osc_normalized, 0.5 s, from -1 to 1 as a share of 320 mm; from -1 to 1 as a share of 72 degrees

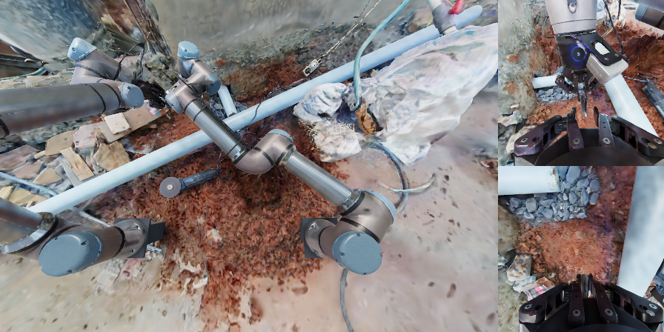R 656 247 358, -17 41 -90, -95 -29 4, 19. L 642 305 424, 8 -45 -89, -99 -17 0, 40. Camera 136 -104 1029, 27 0 -96, 0 -100 0

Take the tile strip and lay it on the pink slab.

[0.001, -0.001, 0.000, -0.001, -0.001, -0.001, 1.00, 0.006, -0.015, -0.040, 0.032, 0.022, 0.013, 0.09]
